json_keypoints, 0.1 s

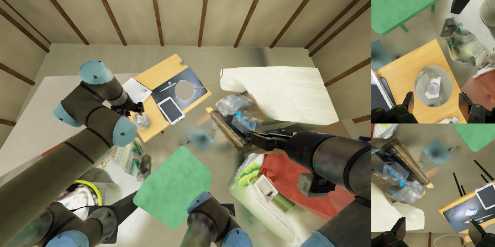R 373 -364 423, 47 1 -88, -1 100 0, 88. L 535 146 183, -1 0 -100, -17 99 0, 66. Camera 283 -106 789, 32 -2 -95, -1 -100 2
{"right": {"points": [316.8, -365.0, 529.2, 373.6, -417.7, 423.0, 372.2, -310.1, 423.3]}, "left": {"points": [535.5, 145.4, 303.4, 527.4, 188.1, 183.6, 541.6, 103.6, 183.2]}}

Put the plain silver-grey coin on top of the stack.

{"left": {"points": [533.1, 144.2, 313.1, 525.8, 189.2, 193.3, 540.7, 100.1, 193.0]}}
